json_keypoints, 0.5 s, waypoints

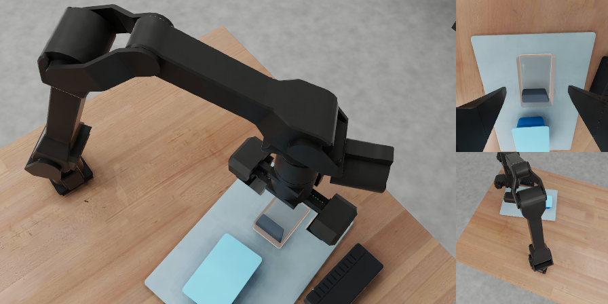R 286 238 56, 1 0 -100, 98 22 1, 86. Camera 437 14 709, -38 29 -88, 61 80 0
{"arm": {"points": [285.5, 237.9, 176.5, 234.9, 226.3, 56.1, 337.9, 249.6, 56.9]}}

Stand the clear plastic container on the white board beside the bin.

{"arm": {"points": [285.5, 237.7, 204.2, 235.0, 226.3, 83.9, 337.5, 249.5, 84.6]}}
